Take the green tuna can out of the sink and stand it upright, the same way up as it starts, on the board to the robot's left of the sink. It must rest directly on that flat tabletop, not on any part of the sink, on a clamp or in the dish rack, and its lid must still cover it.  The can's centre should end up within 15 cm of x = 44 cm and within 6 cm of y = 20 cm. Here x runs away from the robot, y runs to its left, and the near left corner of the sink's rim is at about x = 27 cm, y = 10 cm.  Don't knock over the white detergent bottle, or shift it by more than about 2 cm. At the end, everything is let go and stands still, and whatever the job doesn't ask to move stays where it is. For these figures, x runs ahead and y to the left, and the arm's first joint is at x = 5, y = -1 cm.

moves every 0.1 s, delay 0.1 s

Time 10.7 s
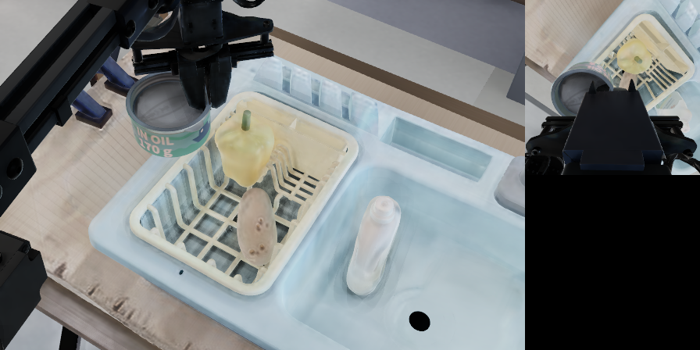C554 R486600341499600498402499479006

R466502515502489499495
R467507514501489499495
R468511514501488499495
R470515512501488499495
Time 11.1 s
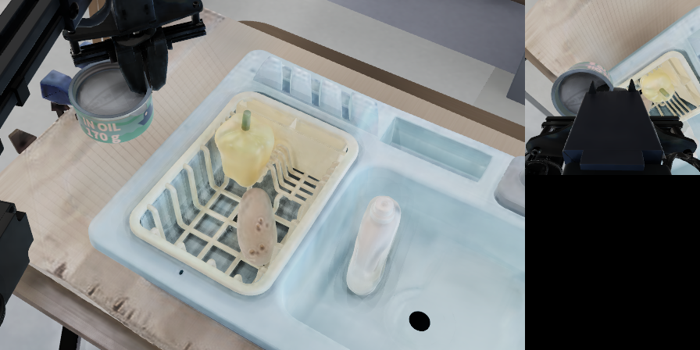C554 R474602347500600500406500465006

R473518511501489499494
R477522509501489500495
R481525508501488500494
R485527506500492499494
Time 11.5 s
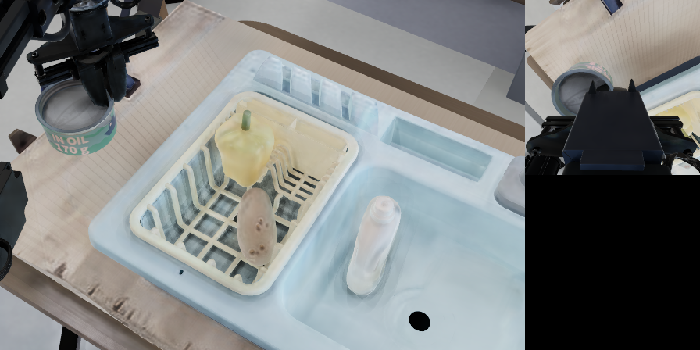C554 R466610351500600500411500454006

R488528505
R492527503
R496523502
R497517502
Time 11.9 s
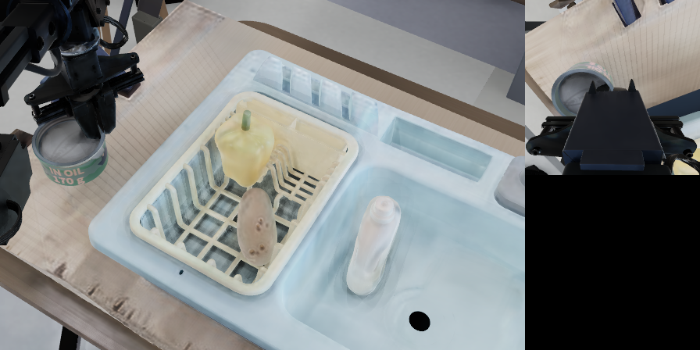C554 R461625353500600499415500447006

R499507503
R500505502
R499506502
R500506502
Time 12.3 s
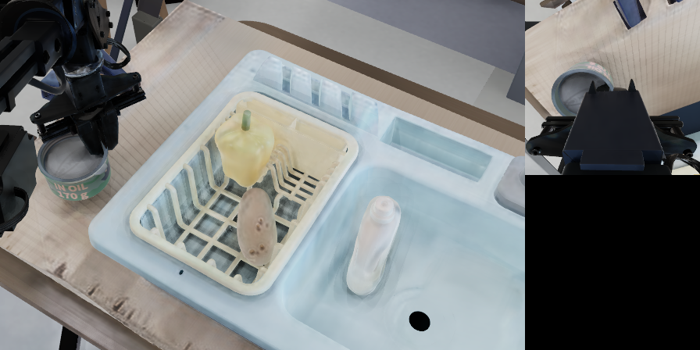C554 R460630353500600499415500448006

R500504502
R500503502
R500503503
R500503502
